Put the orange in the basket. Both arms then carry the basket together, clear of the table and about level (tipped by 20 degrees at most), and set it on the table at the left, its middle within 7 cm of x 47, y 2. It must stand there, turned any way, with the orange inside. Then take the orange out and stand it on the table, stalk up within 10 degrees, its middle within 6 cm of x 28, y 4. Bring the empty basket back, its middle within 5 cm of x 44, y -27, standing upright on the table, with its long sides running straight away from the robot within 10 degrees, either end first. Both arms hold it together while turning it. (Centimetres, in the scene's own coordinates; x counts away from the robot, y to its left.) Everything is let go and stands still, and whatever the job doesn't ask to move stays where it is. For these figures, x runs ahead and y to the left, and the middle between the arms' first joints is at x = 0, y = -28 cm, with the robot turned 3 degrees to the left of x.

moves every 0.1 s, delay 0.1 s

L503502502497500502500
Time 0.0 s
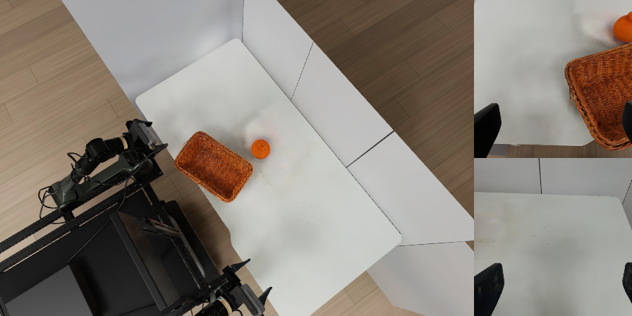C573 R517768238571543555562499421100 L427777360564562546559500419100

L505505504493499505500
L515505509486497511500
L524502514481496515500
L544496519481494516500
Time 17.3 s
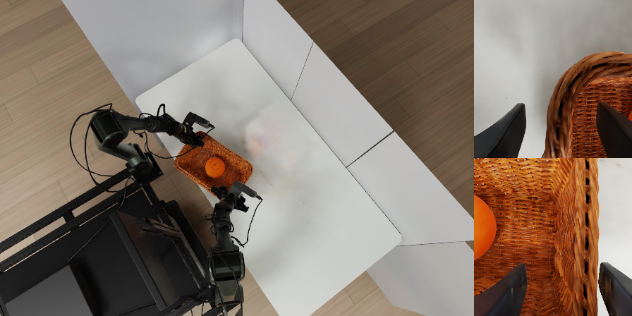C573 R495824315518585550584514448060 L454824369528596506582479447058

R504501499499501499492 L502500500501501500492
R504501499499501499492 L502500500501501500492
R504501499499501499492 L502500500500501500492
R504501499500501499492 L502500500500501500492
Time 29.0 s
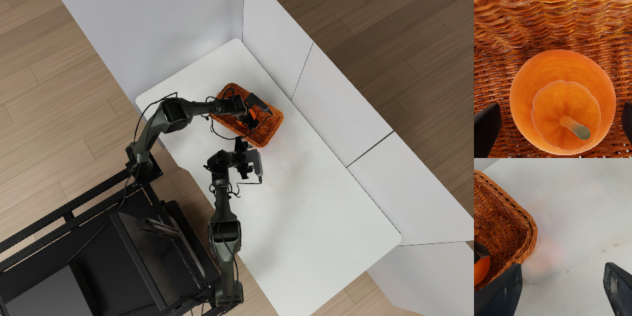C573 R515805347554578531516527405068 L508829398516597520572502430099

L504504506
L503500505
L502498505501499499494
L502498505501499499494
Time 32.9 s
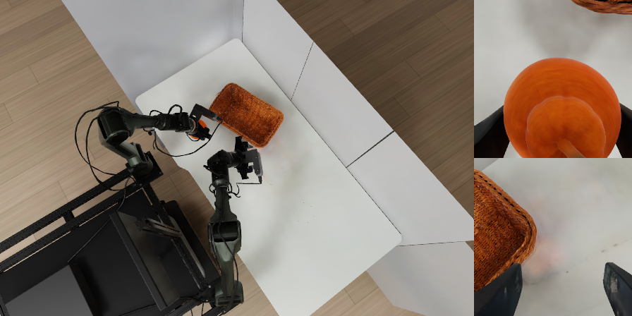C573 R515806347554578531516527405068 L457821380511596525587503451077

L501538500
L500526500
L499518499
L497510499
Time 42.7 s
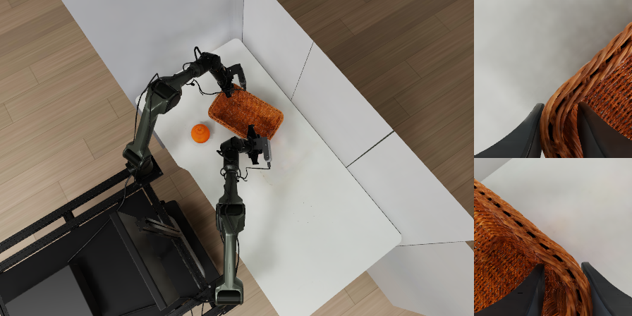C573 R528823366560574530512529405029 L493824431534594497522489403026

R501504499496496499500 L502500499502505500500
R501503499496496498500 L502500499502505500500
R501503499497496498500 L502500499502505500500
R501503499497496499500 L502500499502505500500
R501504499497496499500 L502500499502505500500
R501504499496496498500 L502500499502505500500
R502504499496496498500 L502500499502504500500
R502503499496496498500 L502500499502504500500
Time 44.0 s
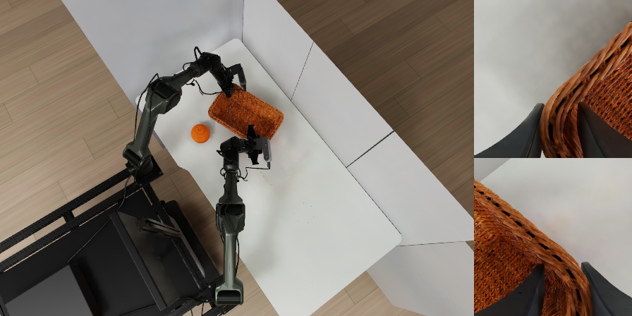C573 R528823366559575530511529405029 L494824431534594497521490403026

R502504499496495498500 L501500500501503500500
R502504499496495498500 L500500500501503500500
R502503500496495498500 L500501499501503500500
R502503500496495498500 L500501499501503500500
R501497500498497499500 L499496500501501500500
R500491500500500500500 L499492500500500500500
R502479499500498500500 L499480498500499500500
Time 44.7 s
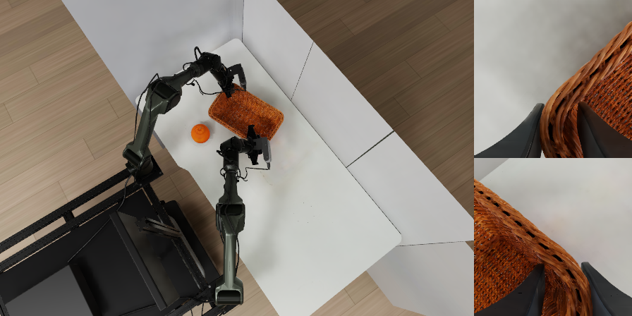C573 R527823366559575529511529405029 L494824431534594497520490403026

R505467499500496499500 L498468495500497500500
R523465492500486499500 L496466475500487500500
R540468485500478499500 L494468455499478500500
R551480483500471499500 L495480439499471500500
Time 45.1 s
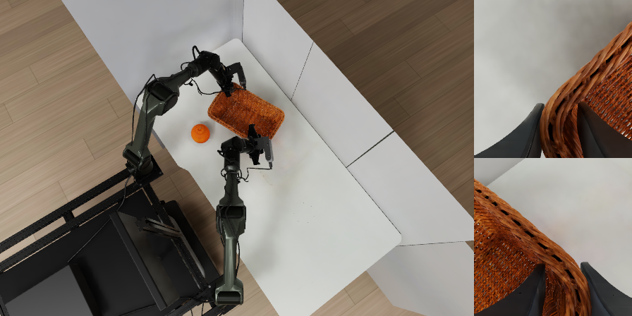C573 R530816364557576532515528405028 L493817427534594499525490404026

R555489484501468498500 L498490433500469500500
R549495486501470499500 L499495433500470499500
R542496488502472499500 L500496436500472499500
R535495491502475499500 L500496444501476499500
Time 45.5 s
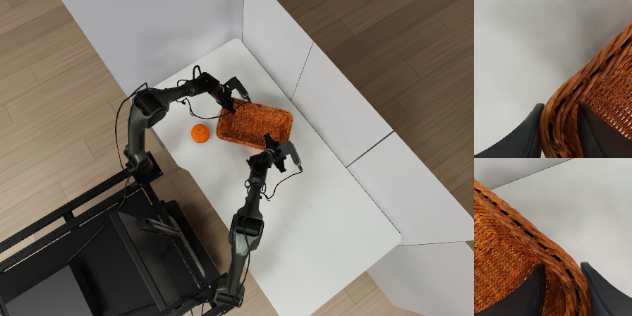C573 R547814357543577548544528415028 L492814405531595510555491417026

R529494492502479499500 L501495451501479499500
R525493494503481499500 L502495456502481499500
R523492495503482499500 L503495459502481498500
R523490496503481499500 L505495455502480498500
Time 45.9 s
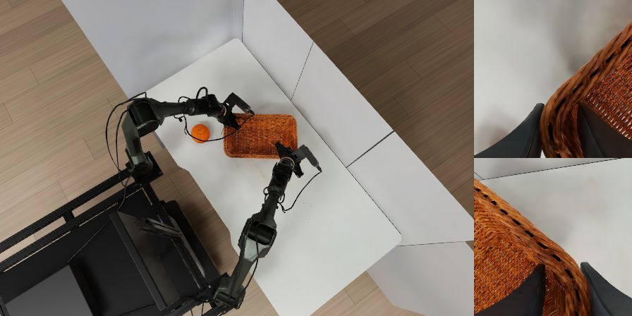C573 R557815353529578556562529427028 L492814388526595517572493431026

R524489498504479498500 L506496452501478498500
R524489499504477498500 L507496445500475498500
R522490499504475498500 L507497440500473499500
R520493499503474498506 L509500437501472499500
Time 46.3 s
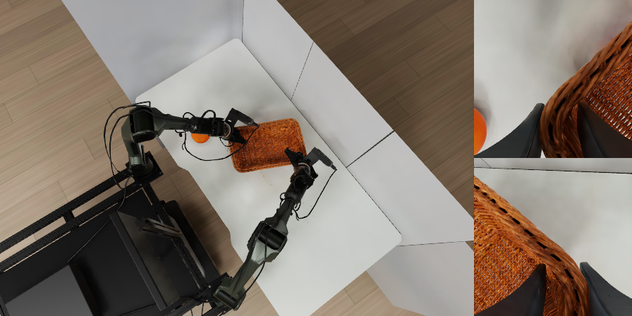C573 R565814351514578561576531443027 L495813370522594524585494447026

R520496498503474498500 L513502436501472499500
R515505498503476498500 L514512441501474499500
R511514498503478499500 L513520448501476499500
R504519501503485499500 L507525469501483499500
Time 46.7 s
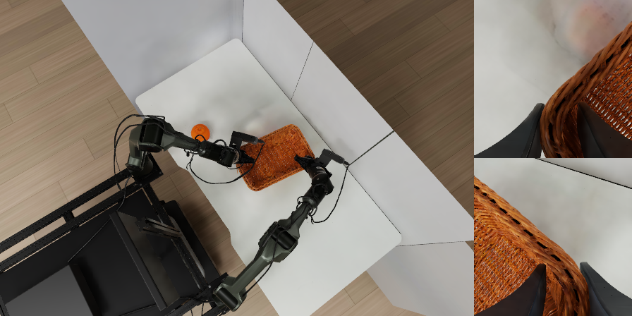C573 R573817348498577564588531465027 L500815349515594530596494471026

R499520503503491499500 L503526487501490499500
R496512505503496499500 L501519500501494499500
R498505506503497499500 L501513504501496498500
R497501505503498499500 L500509505501496498500
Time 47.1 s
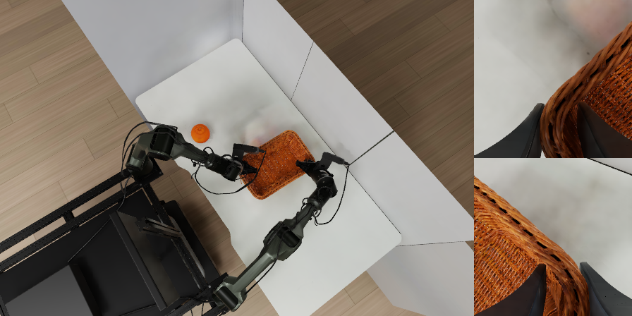C573 R574824347492576564591532473027 L501822342512594532598495479026

R496501504502498499500 L499508504501496499500
R496501504502498499540 L499507504501496499540
R496501503501498499540 L499507504501496499540
R497502503501499500528 L498505504500495499528
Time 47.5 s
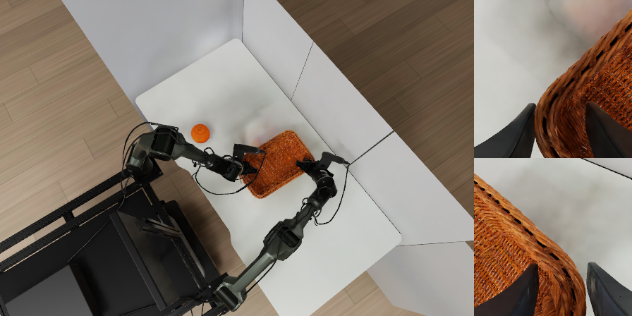C573 R574824348491576565592531475049 L502823342512594533597495477050

R499502502501501501509 L497504504500493498508
L497503504499493498500
L497503504499492498500
L497503504500492498500
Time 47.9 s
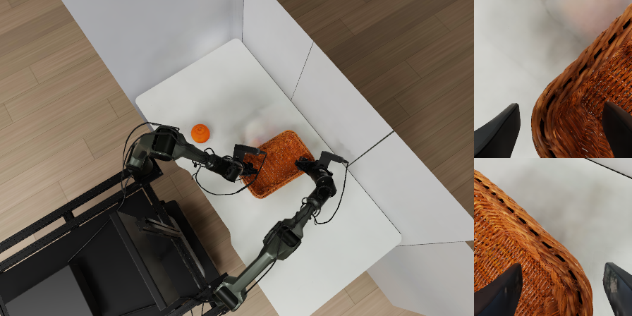C573 R573824348491576565592531477067 L502824342513594533597495476067

L497502504500492498500
L497502504499492498500
L497502504499492498500
L497502504499492498500
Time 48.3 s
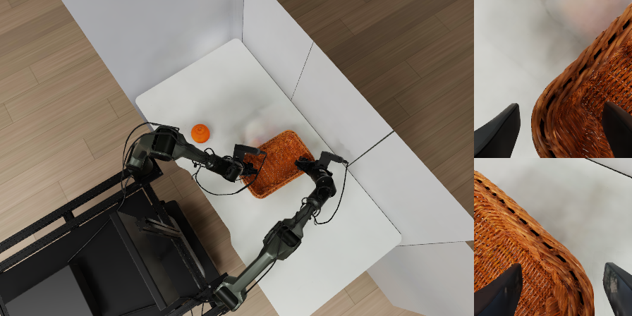C573 R573824349491575565592532476067 L502824342513594533597495476067

L497503504499492499500
L497503504499492499500
L497502504499492498500
L497502504499492498500
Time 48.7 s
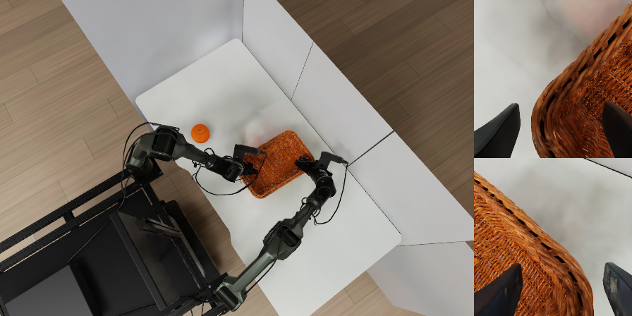C573 R573824349491575565592532476067 L502824342513594533597495475067

L497502504499492498500
L497502504499492498500
L497502504499491498500
L497502504499491498500
L497502504499492498500
L497502504499492498500
R500492493 L496494501499492498500
R501485486 L494486498499492498500
R504466471 L492468491499492498500
R508447461 L489451487499491498500
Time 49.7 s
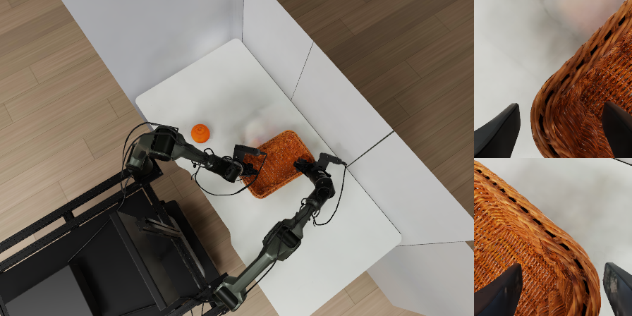C573 R572824346490576564591533476067 L502822341514594533597495474067

R505438451 L477445488499491498500
R497439446 L465447492499491497500
R482451447 L454459499499490497500
R471462450 L447471505499490497500
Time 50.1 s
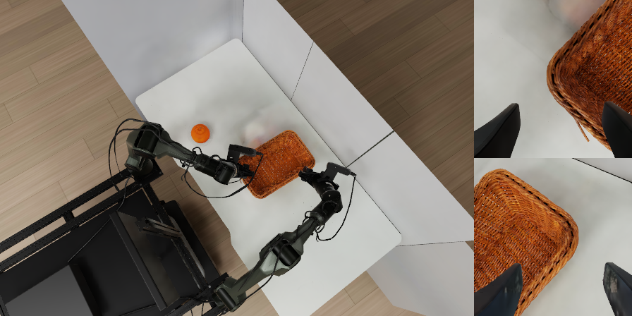C573 R573806331493575565592531475067 L496804336516593532596492473067

R473474463 L455483507499490498500
R480481474 L467490507499490498500
R490487486 L481495505499490498500
R496491493 L488498505499490499500
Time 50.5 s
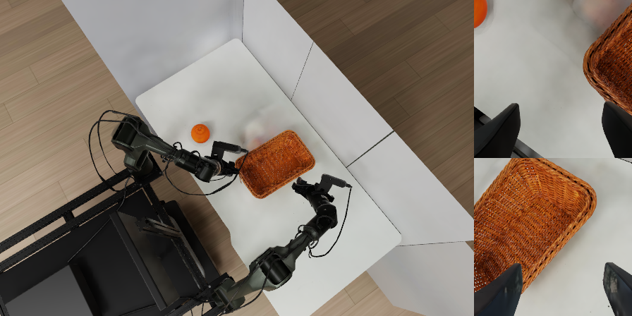C573 R565798320491575565592532476067 L484797336518593532596491473067

R499493496 L492500505499490499500
R500494497 L493501505500490499500
R500494497 L493501505499490499500
R500494497 L493501505499490499500
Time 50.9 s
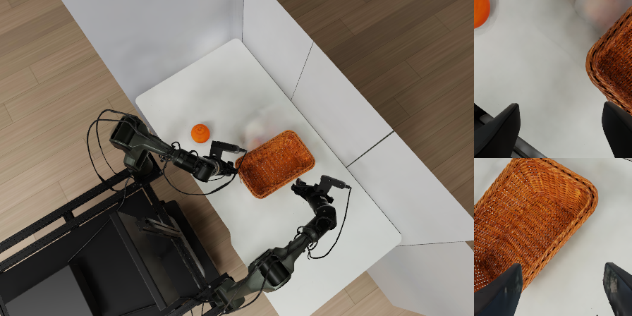C573 R565798319491575565592532476067 L484797336518593532596490473067

R500494497 L493500505500490499500
R500494497 L493500505499490499500
R500494497 L494500505499490499500
R500494498 L494500505499490499500
R500495498 L494500505499490499500
R499496499 L494500505499490499500
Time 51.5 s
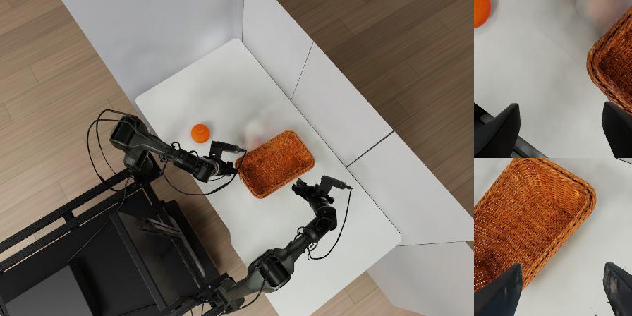C573 R565797318492575566592531476067 L483797336518593532596491474067

R499497499 L494500505499490499500
R499498499 L494500505499490499500
R499498499 L495500505500492499500
R499498499 L496501504500494499500
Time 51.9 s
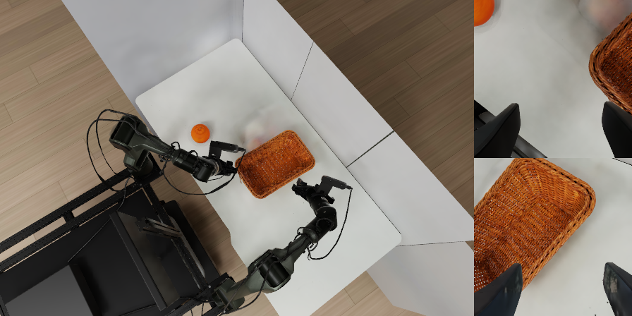C573 R565797318492575566592531476067 L483797336517593532597490476067

R499498499 L498501503500496499500
R499498499 L499500503500497499500
R499498500 L500500502
L500500502
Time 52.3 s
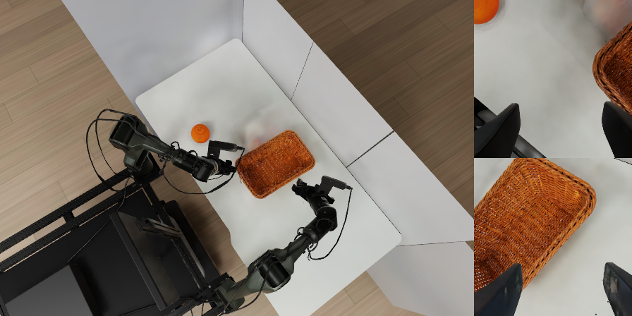C573 R565797318492575566592532476067 L482797336516593533597490480067

L500500502
L500500502
L500500502
L500500502
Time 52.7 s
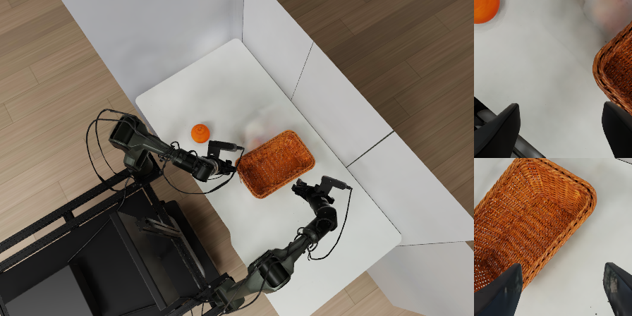C573 R565797318491575566592532476067 L482797336516593533598490480067

L500500502
hold
hold
hold
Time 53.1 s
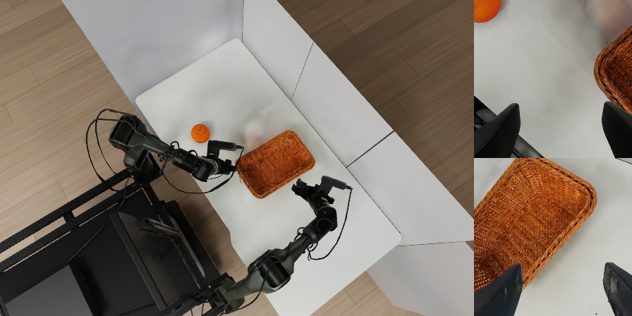C573 R565797318491575566592532476067 L482797337516593533598490482067

hold
hold
hold
hold
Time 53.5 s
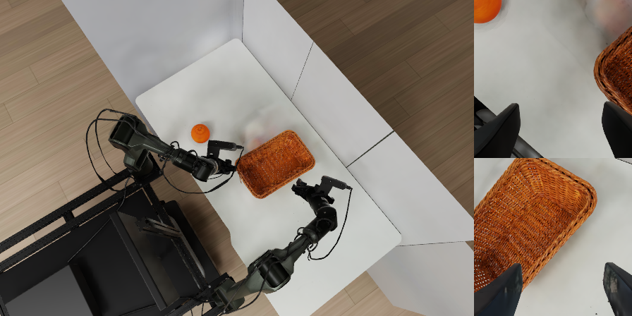C573 R565797318491575566592532476067 L482797337516593533598490482067

hold
hold
hold
hold
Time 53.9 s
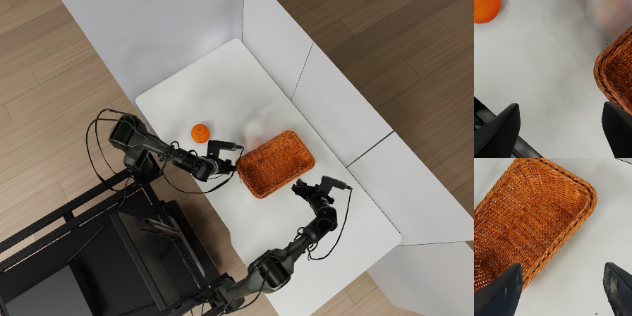C573 R565797318491575566592532476067 L482797337516593533598490482067

hold
hold
hold
hold
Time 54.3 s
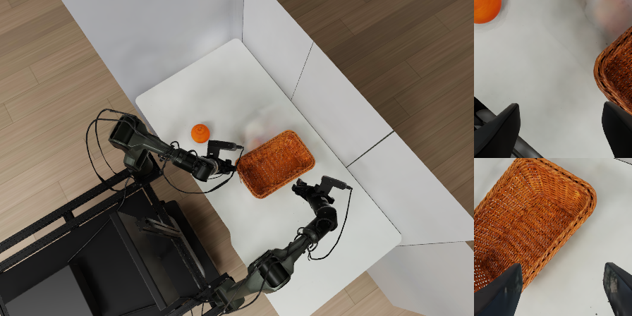C573 R565796318492575566592532476067 L482797337516593533598490482067

done
